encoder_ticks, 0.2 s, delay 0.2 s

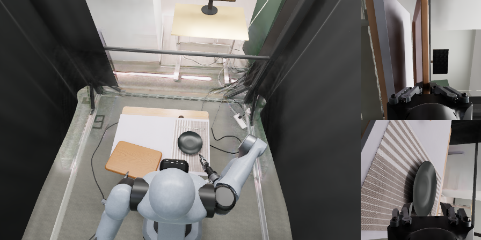R joints -161 -56 36 118 33 -32 79, 333 -168 99, 79 42 -45, 40 22 89, 60. L joints -65 70 140 -78 -97 18 64, 188 351 75, 98 -21 0, 0 0 100, 13. Camera -84 -15 1417, 48 1 -88, 7 -100 3
213,1413,2458,3390,2422,1685,2948,60,1303,2840,3645,1159,941,2250,2772,13

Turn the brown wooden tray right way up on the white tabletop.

224,1452,2452,3416,2383,1664,2928,60,1302,2840,3648,1161,942,2248,2774,0
